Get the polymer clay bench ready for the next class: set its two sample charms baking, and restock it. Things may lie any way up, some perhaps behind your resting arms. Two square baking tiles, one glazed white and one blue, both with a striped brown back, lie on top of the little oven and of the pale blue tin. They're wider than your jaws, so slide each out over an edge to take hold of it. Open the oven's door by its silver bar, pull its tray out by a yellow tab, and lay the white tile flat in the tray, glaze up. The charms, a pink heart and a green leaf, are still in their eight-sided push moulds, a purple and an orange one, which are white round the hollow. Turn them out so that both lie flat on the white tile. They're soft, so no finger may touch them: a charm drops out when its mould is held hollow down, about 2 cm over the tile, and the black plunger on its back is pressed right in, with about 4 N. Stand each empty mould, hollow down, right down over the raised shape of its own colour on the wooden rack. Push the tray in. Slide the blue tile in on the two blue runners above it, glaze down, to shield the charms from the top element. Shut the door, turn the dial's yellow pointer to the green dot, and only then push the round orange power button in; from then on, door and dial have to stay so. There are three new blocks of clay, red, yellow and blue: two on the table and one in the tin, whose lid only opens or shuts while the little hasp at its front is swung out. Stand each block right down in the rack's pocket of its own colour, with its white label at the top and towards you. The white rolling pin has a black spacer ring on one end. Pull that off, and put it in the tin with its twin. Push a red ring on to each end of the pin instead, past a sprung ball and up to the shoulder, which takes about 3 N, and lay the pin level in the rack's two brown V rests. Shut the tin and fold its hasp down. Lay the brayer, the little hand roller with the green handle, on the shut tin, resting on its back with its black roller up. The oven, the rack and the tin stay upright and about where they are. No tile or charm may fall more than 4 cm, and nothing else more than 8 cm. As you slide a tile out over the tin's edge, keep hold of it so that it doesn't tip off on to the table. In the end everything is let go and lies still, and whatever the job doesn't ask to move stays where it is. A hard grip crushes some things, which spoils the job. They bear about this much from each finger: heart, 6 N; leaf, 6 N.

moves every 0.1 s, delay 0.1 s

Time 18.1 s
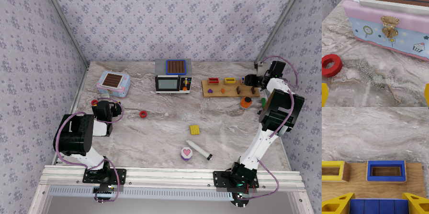C558 R617708423489571570599510504045 L412716388475547584597512522093

R510499499500503499490
R510499500
R510498500
R510498500
R509499499
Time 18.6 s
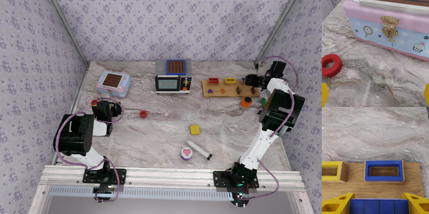C558 R618708423491570570599510503045 L412716388475547584597512522093

R506500499
R502500499
hold
hold
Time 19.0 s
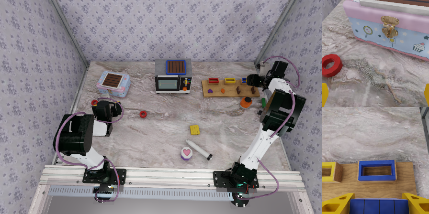C558 R620708423492571570600509502045 L412716388475547584597512522093

hold
R498502510498501501490
R497504519497503501490
R497504517498503501490
R493505514
